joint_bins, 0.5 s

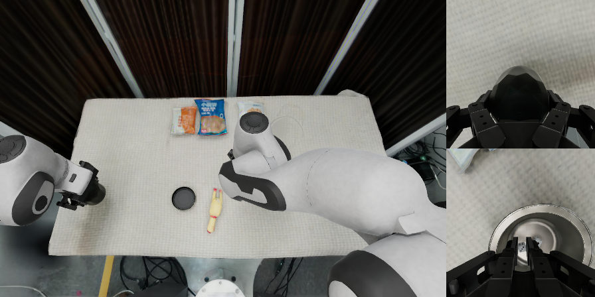R joints 10 26 14 -125 -13 149 17, 509 -21 39, -1 -1 -100, -49 -87 1, 12. L joints -55 -23 91 -150 41 143 56, 361 462 102, 0 -1 -100, -99 17 0, 68. Camera 205 28 878, 41 3 -91, 10 -99 1

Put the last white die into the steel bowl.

129 128 128 128 128 128 128 0 128 128 128 128 128 128 128 84
